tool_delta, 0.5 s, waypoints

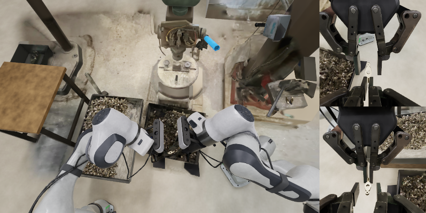R 26 771 133, -62 76 -19, -1 24 97, 34. L -5 778 131, 56 80 -20, 0 -24 -97, 7. Camera 1319, -3 91 41, 100 4 0

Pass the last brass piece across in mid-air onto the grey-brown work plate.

R503502501500500500497 L500500500500500500493
